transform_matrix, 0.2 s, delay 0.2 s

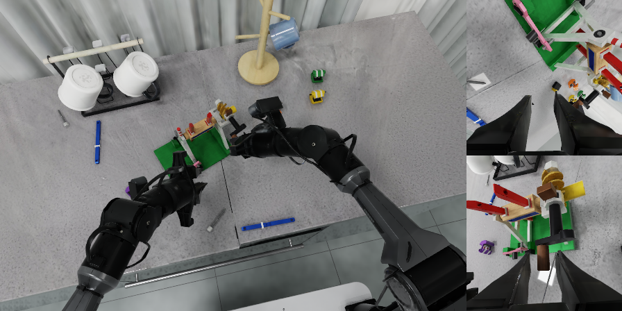R 442 -72 128, 46 60 -66, 32 -80 -50, 28. L 369 36 134, 48 -46 -74, 81 -8 58, 24. Camera 141 -2 759, 39 -7 -92, -20 -98 -1
right matrix: 0.831 0.319 0.456 0.442 -0.019 -0.803 0.596 -0.072 0.556 -0.504 -0.661 0.128; gripper: 0.028
left matrix: 0.332 0.811 0.483 0.369 0.882 -0.085 -0.463 0.036 -0.335 0.580 -0.743 0.134; gripper: 0.024

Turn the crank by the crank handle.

right matrix: 0.831 0.318 0.457 0.442 -0.020 -0.803 0.596 -0.072 0.556 -0.505 -0.660 0.128; gripper: 0.000
left matrix: 0.331 0.811 0.483 0.369 0.882 -0.084 -0.463 0.036 -0.335 0.579 -0.743 0.133; gripper: 0.025
